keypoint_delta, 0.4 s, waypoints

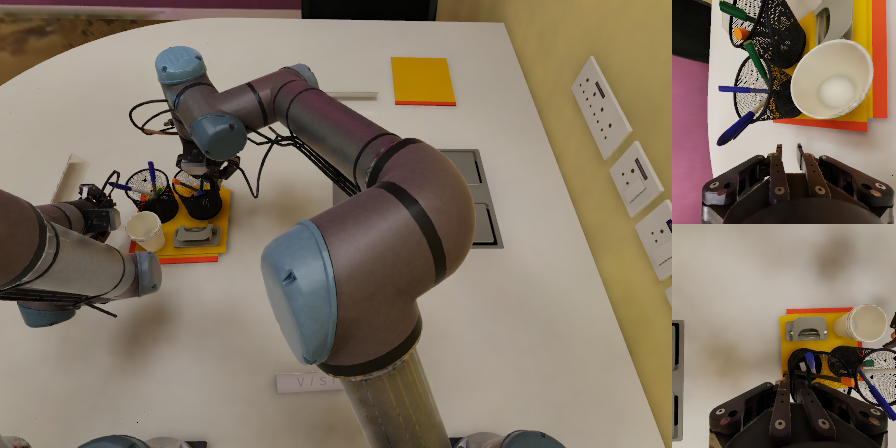R -246 750 574, -3 100 0, -100 -3 -2, 6. L -486 804 530, -2 76 65, 5 65 -76, 26. Camera 857, 2 85 53, 100 -3 0

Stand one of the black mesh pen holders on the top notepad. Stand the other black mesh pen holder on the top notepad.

R497510499494499500505499500 L500503499501503496500497503
